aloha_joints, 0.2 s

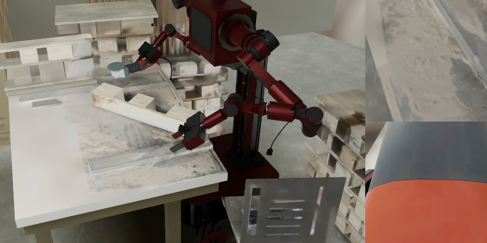R joints 73 -99 -42 -134 46 83 -48, 290 -426 108, 75 12 -65, 16 -99 -1, 59. L joints -54 -27 76 -139 -52 40 -14, 430 485 191, 65 -42 -63, -47 -88 10, 77. Camera 1002 1906 1270, -33 -78 -54, -92 39 0
[-0.938, -0.463, 1.326, -2.420, -0.916, 0.698, -0.250, 0.83, 1.267, -1.736, -0.732, -2.332, 0.804, 1.451, -0.835, 0.64]

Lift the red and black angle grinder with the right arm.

[-0.938, -0.463, 1.326, -2.420, -0.916, 0.698, -0.250, 0.81, 1.247, -1.743, -0.726, -2.329, 0.844, 1.420, -0.860, 0.20]
